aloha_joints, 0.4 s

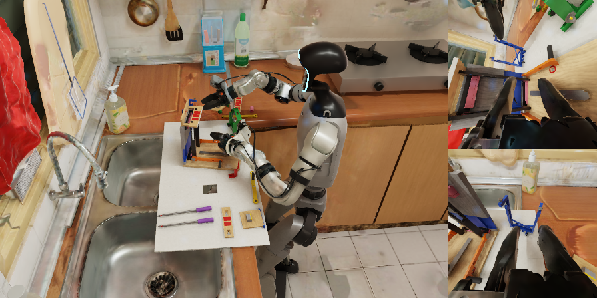R joints -43 -50 10 -6 73 61 -24, 411 -168 116, 87 18 -46, 19 -98 -2, 29. L joints -28 30 -38 -18 31 17 -31, 339 -18 74, 65 -67 -35, -49 -2 -87, 35. Camera 143 1033 919, 12 -76 -64, -99 -16 0
[-0.491, 0.526, -0.661, -0.308, 0.534, 0.304, -0.536, 0.48, -0.742, -0.877, 0.178, -0.110, 1.268, 1.058, -0.426, 0.40]

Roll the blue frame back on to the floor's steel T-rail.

[-0.491, 0.526, -0.661, -0.308, 0.534, 0.304, -0.536, 0.48, -0.701, -0.827, 0.173, -0.134, 1.208, 0.974, -0.506, 0.39]
